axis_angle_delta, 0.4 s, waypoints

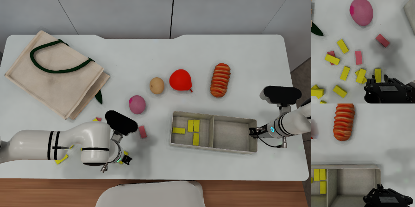R 267 -343 64, 0 0 -100, -12 -99 0, 2. L 204 124 35, 0 -1 -100, -48 -88 0, 32. Camera 149 -6 841, 30 1 -96, -1 -100 -1

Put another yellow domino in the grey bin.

right position: 0.0 0.0 0.0; gripper: 0.0
left position: -0.2 0.0 -2.2; rotation: 0.61 0.46 -0.64 0.8; gripper: 3.2
